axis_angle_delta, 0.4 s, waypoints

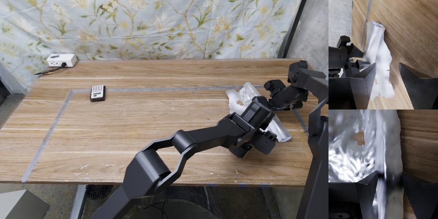R 514 -386 32, 37 13 -92, 17 -98 -7, 37. L 386 -299 53, 47 -63 -62, -42 46 -78, 42. Camera -39 17 635, 68 3 -73, 1 -100 -3

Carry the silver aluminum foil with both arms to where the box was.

right position: 0.0 0.0 0.0; gripper: 3.2
left position: 0.1 -0.2 -0.2; rotation: 0.67 0.10 -0.74 0.1; gripper: 2.8
